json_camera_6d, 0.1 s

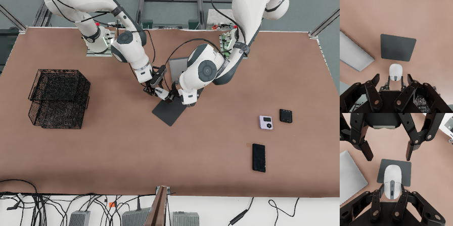R -65 -127 866, 33 48 81, -53 81 -27, 55. L 1 -110 810, -35 9 93, -51 82 -26, 87. Camera 931, 0 -32 -95
{"right": {"position": [-0.065, -0.127, 0.866], "rotation": [0.783, 0.340, -0.521, -0.528, 0.806, -0.268], "gripper": 0.055}, "left": {"position": [0.001, -0.110, 0.810], "rotation": [0.789, 0.565, 0.241, -0.507, 0.820, -0.264], "gripper": 0.087}}

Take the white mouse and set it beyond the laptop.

{"right": {"position": [-0.064, -0.129, 0.864], "rotation": [0.784, 0.336, -0.522, -0.525, 0.807, -0.269], "gripper": 0.015}, "left": {"position": [0.031, -0.109, 0.781], "rotation": [0.789, 0.572, 0.224, -0.515, 0.815, -0.265], "gripper": 0.088}}
